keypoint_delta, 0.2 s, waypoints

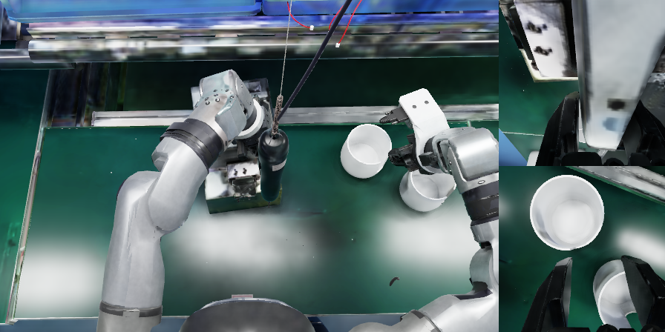R 249 750 323, -17 91 38, 92 0 39, 39. L 22 746 332, 32 95 1, -10 2 99, 27. Camera 868, 0 93 37, 100 0 0

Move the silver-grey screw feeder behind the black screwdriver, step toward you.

R500500500496500498504500502 L510498496507498463499498517
